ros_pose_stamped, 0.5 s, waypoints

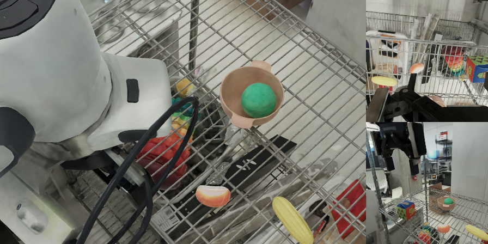R 472 -32 303, 13 8 -99, -16 99 6, 88. Camera 374 -280 842, 33 38 -86, 75 -66 0
pose: {position: {x: 0.4715, y: -0.0321, z: 0.3029}, orientation: {x: -0.076, y: 0.994, z: 0.037, w: 0.068}}
gripper: {position: 0.0882}

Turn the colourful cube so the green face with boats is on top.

pose: {position: {x: 0.5325, y: 0.1313, z: 0.1809}, orientation: {x: -0.076, y: 0.983, z: 0.025, w: 0.167}}
